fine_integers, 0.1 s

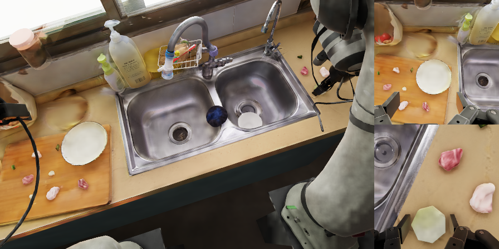R 377 -559 10, 20 8 -98, 41 -91 0, 61. L 350 367 398, 47 2 -88, 4 -100 0, 86. Camera -4 -2 807, 46 -2 -89, -28 -95 -12
37740,-55895,992,-30156,-6393,-3258,6136,34956,36738,39821,-30389,-561,-7629,8574

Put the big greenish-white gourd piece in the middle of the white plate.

37812,-55799,1556,-30170,-6391,-3130,2012,35402,39307,39504,-30811,-3052,-6871,4658
